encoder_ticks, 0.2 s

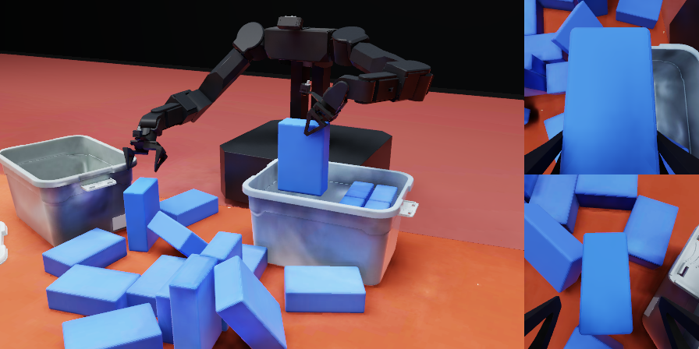R joints -33 33 23 -66 -40 13 51, 586 -331 273, 61 19 -77, 29 -96 0, 99. L joints 70 -52 -68 73 82 -67 -62, 468 253 458, 5 -57 -82, -100 -8 -1, 67. Camera 1909 852 879, -83 -44 -34, -47 88 0
1667,2427,2312,1301,1594,2194,2625,99,2849,1455,1279,2881,2984,1285,1347,67

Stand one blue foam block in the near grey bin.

1638,2409,2330,1344,1602,2198,2650,99,2803,1463,1308,2868,2912,1271,1398,26
